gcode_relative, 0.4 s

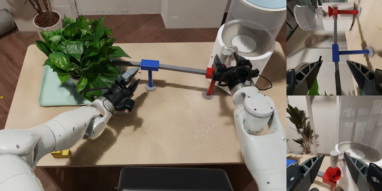R 601 -223 254, 97 16 -16, 16 -99 -1, 54. L 607 83 143, 79 -61 1, 0 0 -100, 67. Camera -36 37 965, 56 2 -83, 3 -100 0

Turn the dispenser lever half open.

T1 G91 G1 X-33.2 Y-5.2 Z16.3 A0.0 B0.0 C0.0 S54.8
T2 G91 G1 X0.0 Y0.0 Z0.0 A0.0 B0.0 C0.0 S67.8
